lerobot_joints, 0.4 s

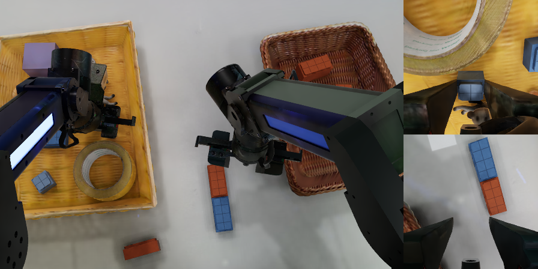R joints 16 133 75 -38 -6 42, 321 -126 79, -16 6 -99, 42 91 -1, 47. L joints -18 157 107 -30 1 6, 481 119 24, 14 -6 -99, 37 93 0, 31. Camera 210 -22 802, 25 -6 -97, -24 -97 0
{"right_j1.pos": 15.9, "right_j2.pos": 132.8, "right_j3.pos": 74.5, "right_j4.pos": -38.5, "right_j5.pos": -5.5, "right_j6.pos": 42.5, "right_grip.pos": 56, "left_j1.pos": -17.8, "left_j2.pos": 156.7, "left_j3.pos": 106.9, "left_j4.pos": -29.9, "left_j5.pos": 1.5, "left_j6.pos": 6.2, "left_grip.pos": 37}

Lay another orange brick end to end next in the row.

{"right_j1.pos": 8.0, "right_j2.pos": 127.4, "right_j3.pos": 69.4, "right_j4.pos": -36.6, "right_j5.pos": -5.7, "right_j6.pos": 54.8, "right_grip.pos": 56, "left_j1.pos": -17.8, "left_j2.pos": 156.7, "left_j3.pos": 106.9, "left_j4.pos": -29.9, "left_j5.pos": 1.5, "left_j6.pos": 6.2, "left_grip.pos": 0}
